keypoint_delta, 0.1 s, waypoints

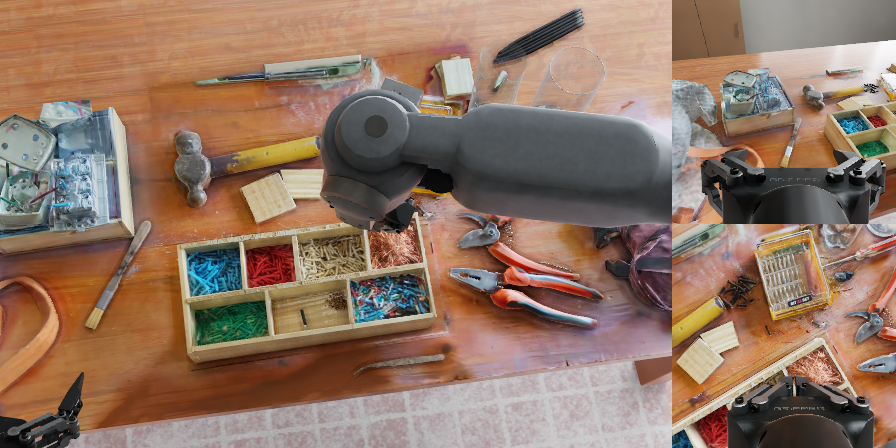R 44 898 341, 5 99 13, 92 0 -38, 4. L -314 828 156, 12 57 81, 99 -1 -13, 102. Camera 986, 0 93 36, 100 0 0

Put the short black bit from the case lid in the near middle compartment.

R470502447497500495491500506
